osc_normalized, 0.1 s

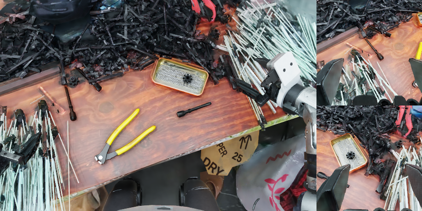R 347 -193 138, 65 60 -48, 67 -74 -1, 69. L 194 286 166, 80 -25 -54, -26 -96 6, 81. Camera 74 2 738, 30 1 -95, 2 -100 0

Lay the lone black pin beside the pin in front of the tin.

[0.000, 0.000, 0.000, 0.000, 0.000, 0.000, -0.72, 0.052, 0.004, -0.036, -0.012, -0.004, 0.038, -1.00]
